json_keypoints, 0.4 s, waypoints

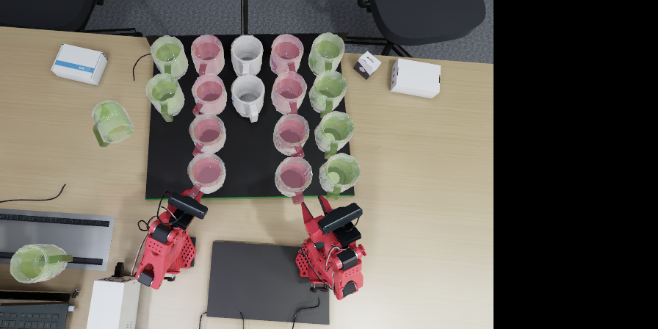R 109 -141 189, 71 37 -60, -46 89 1, 36. L 131 145 110, 67 -25 -70, -37 -93 -1, 13. Camera 2 0 919, 25 1 -97, 6 -100 0
{"right": {"points": [24.0, -185.4, 261.6, 121.7, -166.3, 188.9, 96.1, -116.3, 189.4]}, "left": {"points": [51.1, 175.5, 194.1, 125.0, 129.8, 109.8, 137.1, 160.1, 110.3]}}

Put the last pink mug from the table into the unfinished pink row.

{"right": {"points": [24.1, -185.5, 261.6, 121.9, -166.5, 189.0, 96.3, -116.4, 189.5]}, "left": {"points": [50.4, 175.2, 190.2, 126.7, 135.3, 106.0, 134.1, 153.9, 106.3]}}
